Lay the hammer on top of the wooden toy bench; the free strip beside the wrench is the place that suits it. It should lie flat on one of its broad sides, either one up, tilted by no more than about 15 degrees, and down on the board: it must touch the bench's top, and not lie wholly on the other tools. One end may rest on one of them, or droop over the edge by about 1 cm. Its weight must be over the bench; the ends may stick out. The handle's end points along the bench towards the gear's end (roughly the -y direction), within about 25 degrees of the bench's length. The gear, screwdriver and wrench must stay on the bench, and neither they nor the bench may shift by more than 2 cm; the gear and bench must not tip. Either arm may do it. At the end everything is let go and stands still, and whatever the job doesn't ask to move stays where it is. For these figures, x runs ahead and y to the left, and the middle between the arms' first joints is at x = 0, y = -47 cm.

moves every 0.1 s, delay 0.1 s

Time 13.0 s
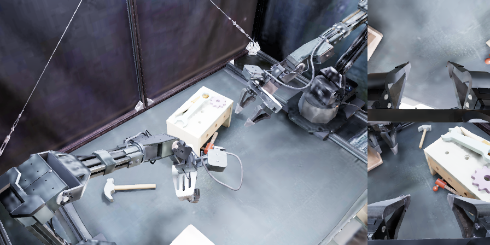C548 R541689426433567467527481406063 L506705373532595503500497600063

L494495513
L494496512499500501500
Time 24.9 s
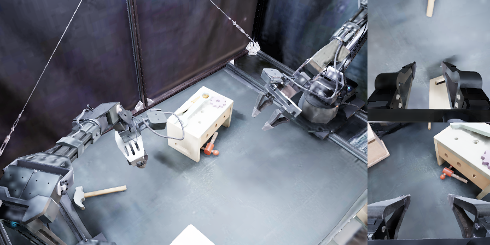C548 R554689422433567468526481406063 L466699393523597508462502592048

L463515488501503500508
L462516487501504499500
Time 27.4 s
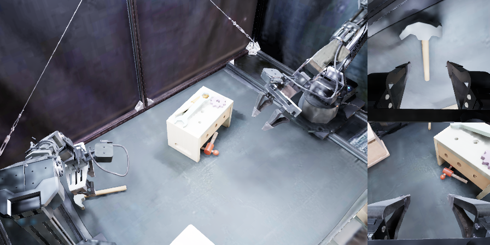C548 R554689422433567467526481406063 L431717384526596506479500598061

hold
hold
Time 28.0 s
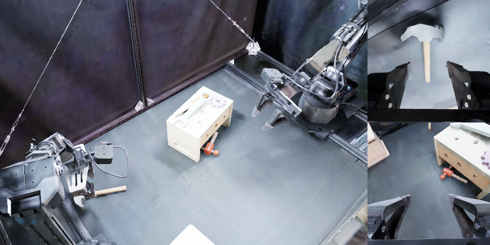C548 R554689422433567467526481406063 L431718383525597506478500598061

L498515497
L498513498
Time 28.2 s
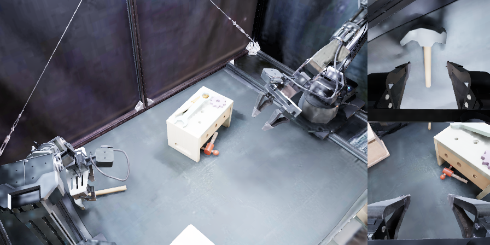C548 R554689422433567467526481406063 L431721383525597505478500597061

L499508499
L500508499
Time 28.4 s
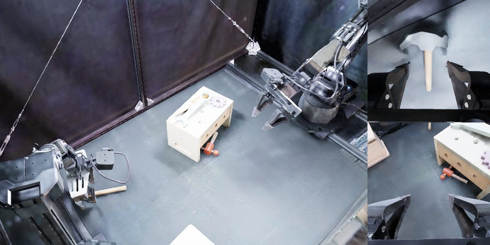C548 R554689422433567467526481406063 L430723382524597505478500597061

L500508499
L500509499
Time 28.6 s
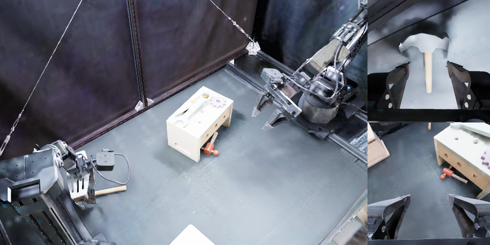C548 R554689422433567467526481406063 L430725382524597505478500598061

L499508500
L500508499
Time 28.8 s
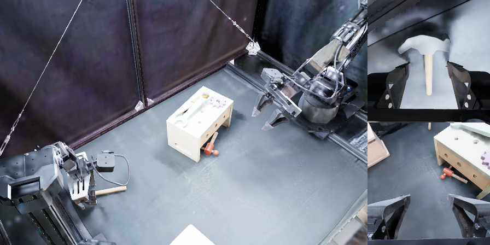C548 R554689422433567467526481406063 L430726382524597505478500598061

L500504499
L500503499
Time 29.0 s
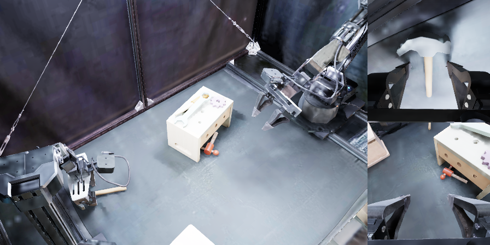C548 R554689422433567467526481406063 L430727382524597505478500598061

L500502499
L500502499
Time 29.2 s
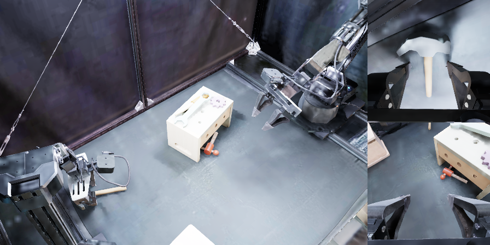C548 R554689422433567467526481406063 L430727382524597505478500598061

L500502499
L500502499
L500502498
L500502499
L500502499
L500502499
L500502499
L500502499
L500502498
L500502499
L500501499
hold
L500500499500500501460
L499500499500500501460
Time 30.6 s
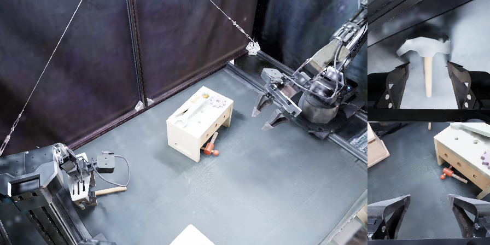C548 R554689422433567467526481406063 L430727382524597506478500597055

L500500499499500500460
L500500498499500500470
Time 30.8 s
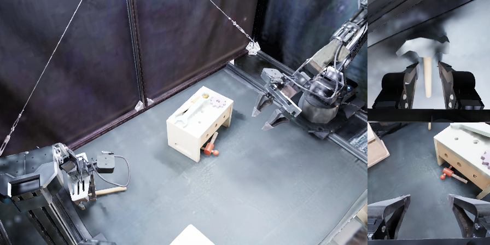C548 R554689422433567467526481406063 L430727382523597506478500598023

L501500499499500500483
L500500500499500500490
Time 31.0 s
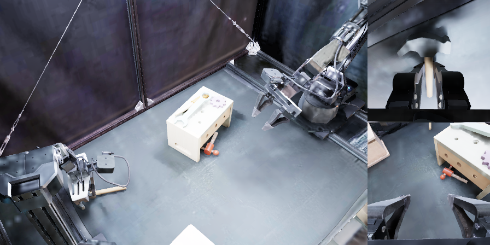C548 R554689422433567467526481406063 L430727382524597506478500598010

L500500499500500500490
L500500500500500500490
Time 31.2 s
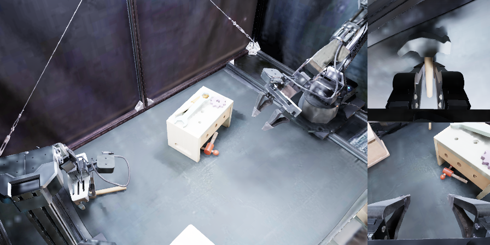C548 R554689422433567468526481406063 L430727382524597505478500597010

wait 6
L501493500
L502486500
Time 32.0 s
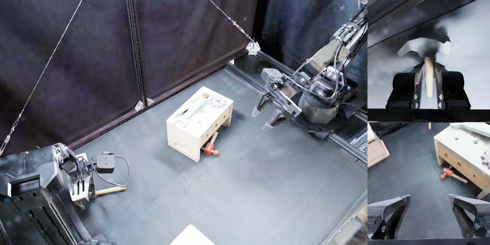C548 R554689422433567468526481406063 L430727382524597505478501597010

L508467505501498500490
L513450514503497501490
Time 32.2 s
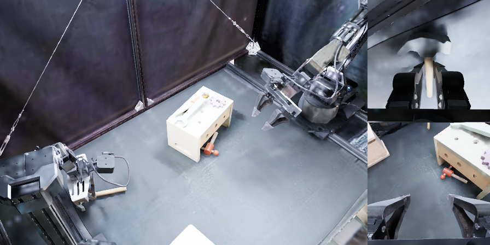C548 R554689422433567468526481406063 L431725380524597503477503597010

L523444519503494500490
L528445523503492500490
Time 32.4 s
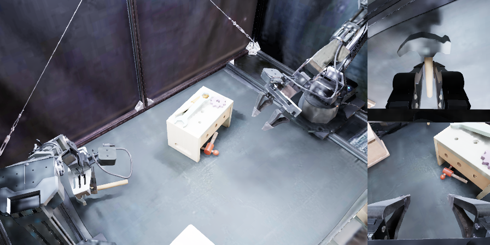C548 R554689422433567468526481406063 L434717382524597503473503596010

L535450526504490500490
L538453527505490500490
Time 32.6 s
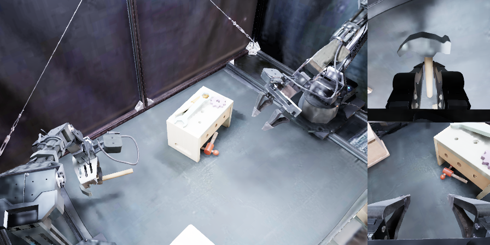C548 R554689422433567468526481406063 L439709385524597504467504594010

L542456529505491500490
L544458530505491499490
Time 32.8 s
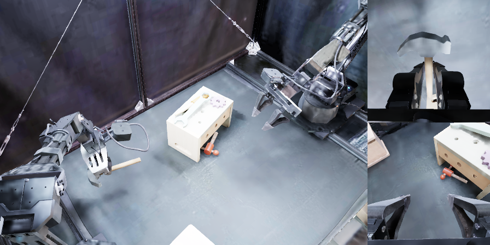C548 R554689422433567468526481406063 L446702389523597506460503591010

L542464528504492499490
L538470527504492499490
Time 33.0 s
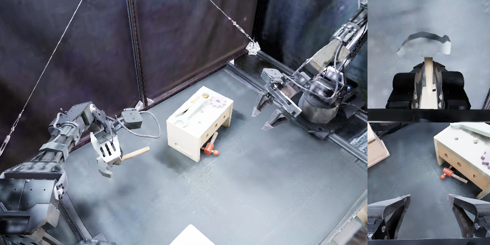C548 R554689422433567468526481406063 L453696393522597509454503589010

L533475524504493499490
L533478524504494499490
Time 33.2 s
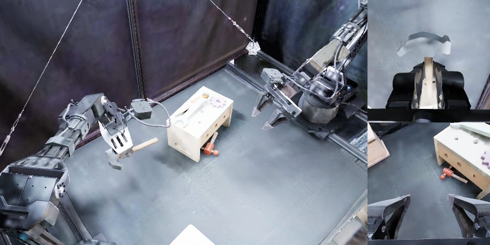C548 R554689422433567468526481406063 L460692396522597510449502586010

L534478525504493499490
L535479524503493499490
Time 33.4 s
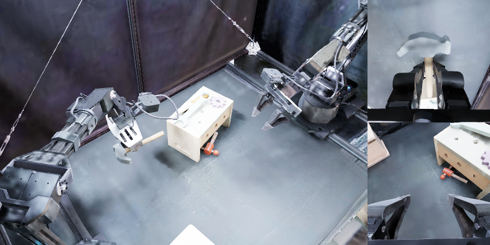C548 R554689422433567468526481406063 L465690399521597511445502583010

L536480523503494499490
L537480524504494499490
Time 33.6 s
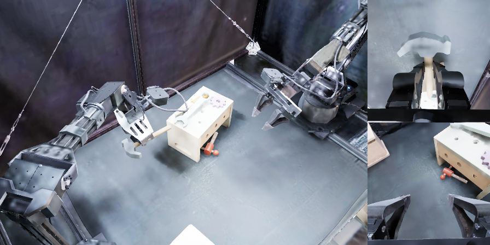C548 R554689422433567468526481406063 L471688403520597512441502580010

L537481525504494499490
L537482524504493498490
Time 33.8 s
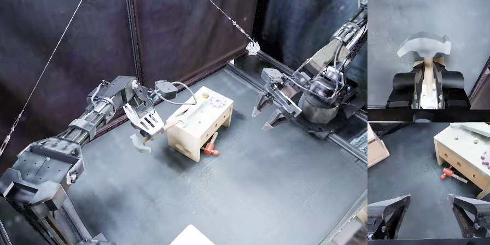C548 R554689422433567468526481406063 L477686406519597513437502578010

L537483525504493498490
L537483524504493498490
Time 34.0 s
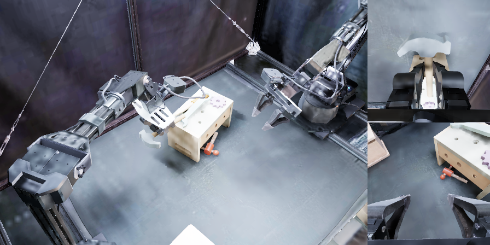C548 R554689422433567468526481406063 L483685409518597514433502574010

L538484523504494498490
L539485525505493498490
